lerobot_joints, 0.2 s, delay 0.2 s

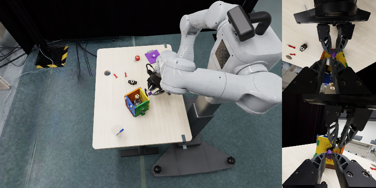R joints -75 -42 -5 -88 8 -41 -60, 311 -106 88, 88 48 0, 47 -86 21, 18. L joints -8 -105 40 -92 -19 41 -44, 330 -112 126, 33 5 -94, -43 89 -11, 9. Camera 428 470 1071, -4 -50 -86, -100 9 0
{"right_j1.pos": -74.7, "right_j2.pos": -41.7, "right_j3.pos": -4.8, "right_j4.pos": -88.0, "right_j5.pos": 8.1, "right_j6.pos": -40.7, "right_j7.pos": -59.9, "right_grip.pos": 23, "left_j1.pos": -8.1, "left_j2.pos": -105.1, "left_j3.pos": 40.1, "left_j4.pos": -91.5, "left_j5.pos": -19.1, "left_j6.pos": 41.0, "left_j7.pos": -44.5, "left_grip.pos": 11}

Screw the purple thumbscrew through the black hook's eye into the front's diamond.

{"right_j1.pos": -73.5, "right_j2.pos": -41.7, "right_j3.pos": -6.2, "right_j4.pos": -88.3, "right_j5.pos": 18.6, "right_j6.pos": -50.7, "right_j7.pos": -53.5, "right_grip.pos": 0, "left_j1.pos": -8.1, "left_j2.pos": -105.1, "left_j3.pos": 40.2, "left_j4.pos": -91.5, "left_j5.pos": -19.1, "left_j6.pos": 41.0, "left_j7.pos": -44.5, "left_grip.pos": 0}
